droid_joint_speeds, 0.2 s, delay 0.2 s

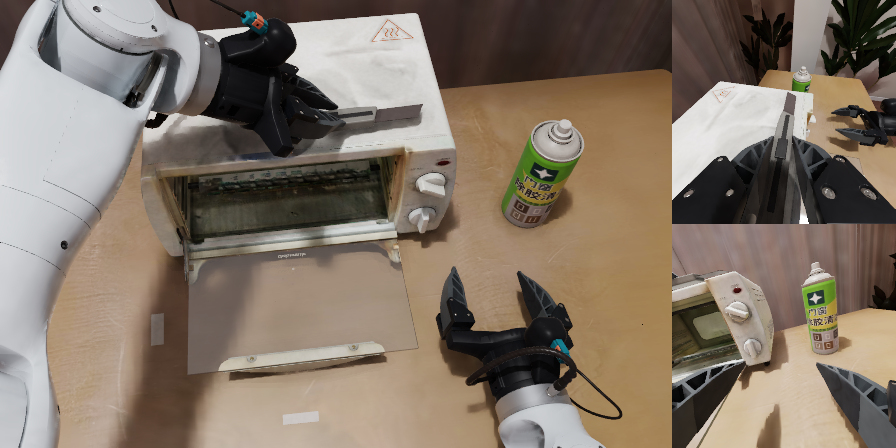R joints -108 -92 92 -101 14 3 2, 479 -199 69, 99 1 -17, -4 -96 -27, 87. L joints 19 -79 -42 -36 -13 21 -70, 620 -19 231, 17 -76 -62, -97 -23 1, 24. Camera 176 18 745, 51 -6 -86, -11 -99 0

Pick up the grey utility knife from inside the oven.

[0.00, 0.00, 0.00, 0.00, 0.00, 0.00, 0.00, 0.01, 0.01, 0.01, -0.01, -0.02, 0.00, 0.01, 0.00, 1.00]
